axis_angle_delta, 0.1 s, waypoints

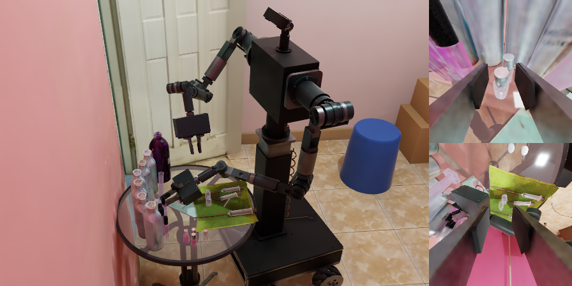R 417 50 202, 1 46 -89, -100 -8 -5, 28. L 596 162 57, 91 1 -41, 1 -100 0, 33. Camera 864 1539 1303, -28 -78 -56, -94 34 0

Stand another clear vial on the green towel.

right position: -0.1 -0.1 -0.3; rotation: -0.84 0.47 0.25 0.4; gripper: 2.6
left position: 0.0 0.0 0.1; rotation: -0.08 -0.59 -0.81 0.5; gripper: 3.3
